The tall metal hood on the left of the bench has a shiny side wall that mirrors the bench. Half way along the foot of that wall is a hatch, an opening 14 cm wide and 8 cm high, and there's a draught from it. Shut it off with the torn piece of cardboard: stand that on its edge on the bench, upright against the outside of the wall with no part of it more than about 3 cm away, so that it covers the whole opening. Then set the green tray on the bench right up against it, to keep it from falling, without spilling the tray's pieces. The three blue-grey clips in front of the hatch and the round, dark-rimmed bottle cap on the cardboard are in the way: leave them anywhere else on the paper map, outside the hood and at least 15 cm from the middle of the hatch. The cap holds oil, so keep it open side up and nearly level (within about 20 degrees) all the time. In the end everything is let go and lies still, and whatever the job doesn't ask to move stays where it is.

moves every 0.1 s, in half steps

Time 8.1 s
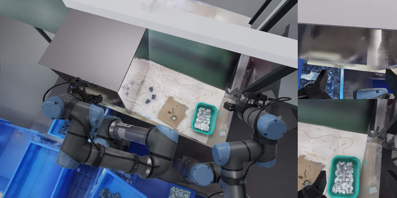C574 R610712302510587548598500479087 L427710316510588546597502475087

R500500500500500500467
R500498500500500500467
R500498500500500500468
R500498500500500500484
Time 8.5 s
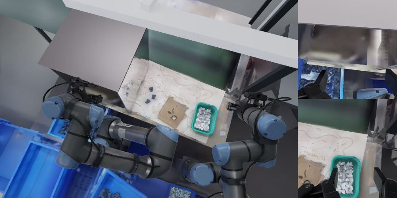C574 R610712302510587548598500479055 L427710316510588546597502475087

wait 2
L492490502
L470466504
L436430507
L399398507
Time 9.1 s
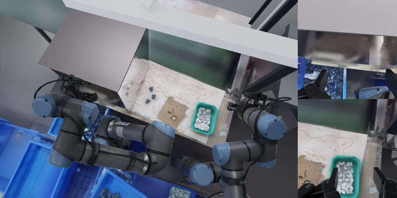C574 R610711302510587548598500479055 L422705317510588546597502475087

L368380505
L342374496
L324380488
L317392475
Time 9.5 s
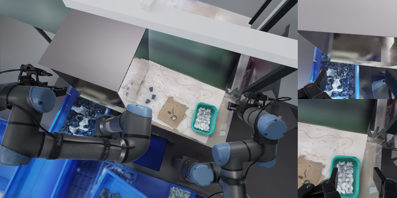C574 R610711302510587548598500479055 L392681316510588546597502475087

L324412467
L341432462
L374454463
L419472472
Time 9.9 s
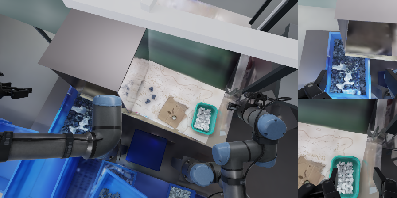C574 R610711302510587548598500479055 L365669310510588546597502475087

L465490487
L491496498
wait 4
R497502505
R489506517499504504500
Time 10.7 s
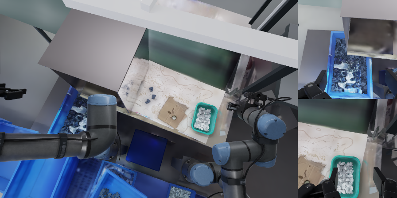C574 R610711302510587548598500479055 L362668309510588546597502475087

R479512535497508507500
R465518556494512511500
R450524574493514516500
R436534587492518518500
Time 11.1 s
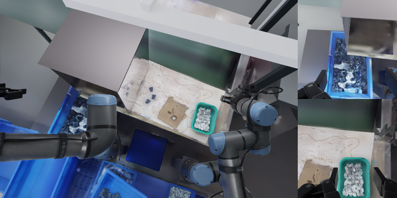C574 R604714311508589545596505472055 L362668309510588546597502475087

R424544597490522520500
R410556607488526521500
R396566611486530521500
R382578612484532520500
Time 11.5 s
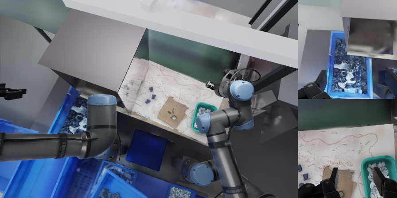C574 R586726331502593536588515455055 L362668309510588546597502475087

R372590610482534520500
R363602606481534518500
R353614598481536516500
R348624587480538514500
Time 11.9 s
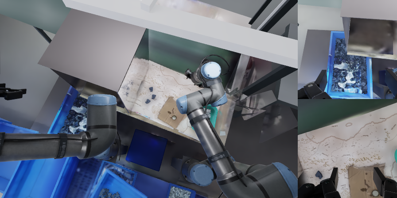C574 R561744350498597524574518435055 L362668309510588546597502475087

R346634573480538512500
R347638560479538508500
R352642547481536506500
R360640533482536504500
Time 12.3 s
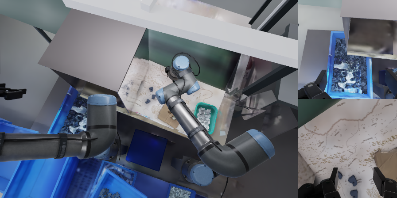C574 R537766360498599514557513419055 L362668309510588546597502475087

R370638521484534501500
R380630511485530499500
R395618504487528499500
R411604496490524500500
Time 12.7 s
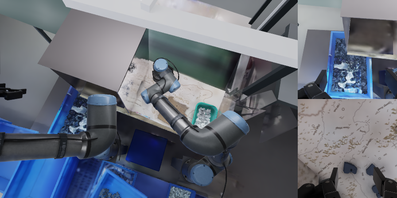C574 R513792362499600504538504408055 L362668309510588546597502475087

R429584494492520500500
R450564494494514499500
R469540496496508499500
R485518499
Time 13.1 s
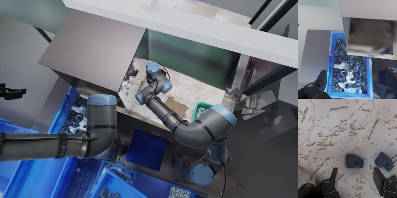C574 R505803361500600500530500405055 L362668309510588546597502475087

R496504501
hold
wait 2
R500526500500502500500
R504574497500508500500
